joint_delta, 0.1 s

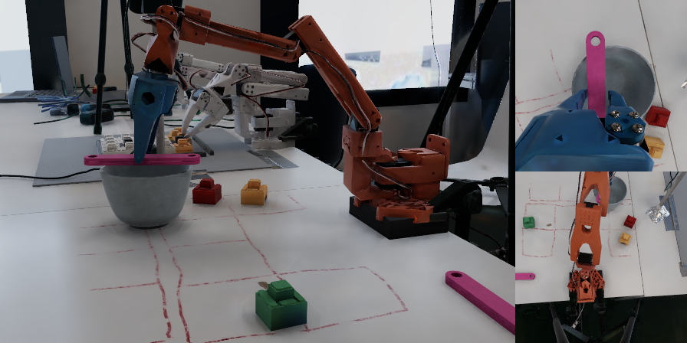R joints 13 37 -50 90 -93, 277 -77 95, 23 -10 -97, -31 -95 2, 20. Camera 348 574 233, -30 -92 -25, -95 31 0

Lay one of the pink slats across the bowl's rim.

R500456601429489480
